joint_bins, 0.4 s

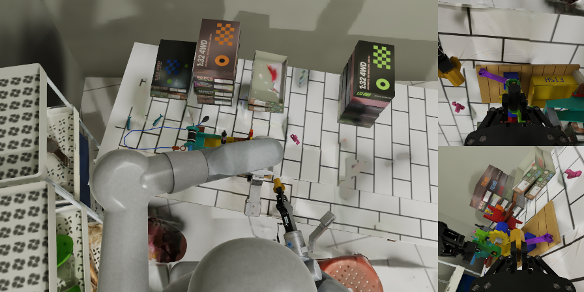R joints -23 45 -38 -116 83 -39 -1, 377 -155 109, 97 22 -4, 8 -50 -86, 5. L joints -112 -3 119 -80 -12 -20 -65, 416 -55 166, 14 1 -99, 7 100 2, 15. Camera 68 54 1236, 38 -1 -93, 2 -100 2

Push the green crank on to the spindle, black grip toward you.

128 128 128 128 128 128 128 0 131 125 129 139 129 121 128 0
